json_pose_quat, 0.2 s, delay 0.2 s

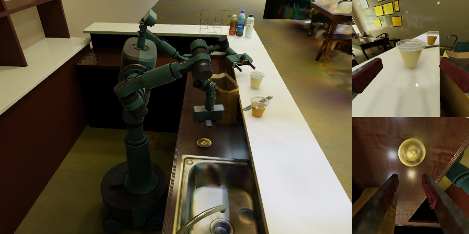R 464 -193 302, 0 23 -97, -100 -4 -1, 34. L 765 139 488, 28 -95 -15, -96 -28 -1, 86. Base. Camera 231 -1275 1112, 5 82 -56, 100 -6 0
{"right": {"position": [0.464, -0.193, 0.302], "rotation": [0.085, -0.715, 0.689, 0.082], "gripper": 0.034}, "left": {"position": [0.765, 0.139, 0.488], "rotation": [0.388, 0.605, -0.457, 0.524], "gripper": 0.086}, "base": [0.000, 0.000, 0.000]}

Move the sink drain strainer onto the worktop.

{"done": true}
